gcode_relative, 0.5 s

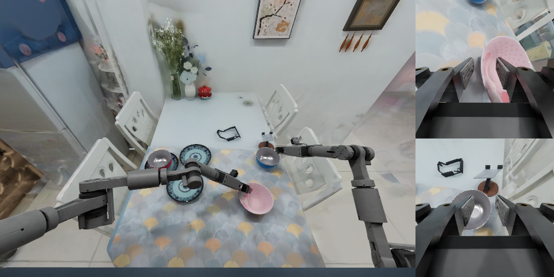R 619 -362 128, 69 15 -71, 15 -99 -6, 38. L 445 -161 56, 12 -68 -72, -61 -62 49, 39. Base. Camera 58 0 743, 72 1 -69, 0 -100 -1

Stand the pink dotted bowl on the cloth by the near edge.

T1 G91 G1 X0.0 Y0.0 Z0.0 A0.0 B0.0 C0.0 S39.6
T2 G91 G1 X1.2 Y-1.0 Z1.3 A-0.6 B0.0 C0.2 S0.0
